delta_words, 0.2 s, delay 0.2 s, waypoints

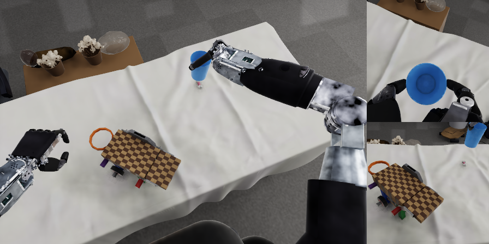R 60 538 481, -39 83 40, 70 -2 71, 61, tips 28 -3 146, 17 80 143, 2 26 75, -14 30 76, -32 34 79. L -314 607 226, 18 90 40, 4 -42 91, 23, tips -16 25 140, -5 72 136, 6 33 70, 22 35 69, 39 39 70. Camera 764, 1 89 45, 100 -1 0

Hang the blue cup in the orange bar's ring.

R left 100 up 10 near 70 tipaway 1 ccw 16 close 45t500500500 L left 100 down 10 near 30 tipaway 17 ccw 17 tipleft 3 open 13t500498501i500502500r500500500
